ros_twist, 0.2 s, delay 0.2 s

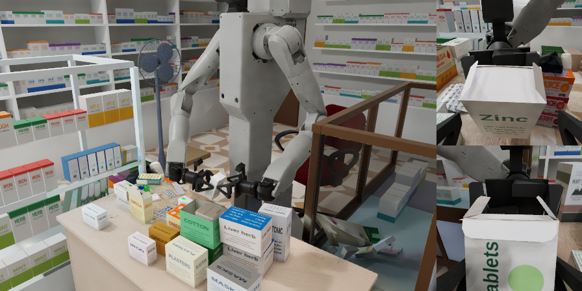R 326 167 124, -54 84 -6, 84 54 -2, 71. L 302 206 137, 43 -90 -8, -90 -43 0, 88. Base. Head 0 66. Camera 1055 1336 813, -51 -79 -34, -84 54 0

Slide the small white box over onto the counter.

right_twist: {linear: {x: -0.025, y: 0.026, z: -0.011}, angular: {x: 0.00, y: 0.00, z: 0.02}}
right_gripper: {position: 0.068}
left_twist: {linear: {x: 0.000, y: 0.000, z: 0.000}, angular: {x: 0.00, y: 0.00, z: 0.00}}
left_gripper: {position: 0.090}
cmd_vel: {linear: {x: 0.000, y: 0.000}, angular: {z: 0.00}}
head: {pan: 0.00, tilt: 0.00}
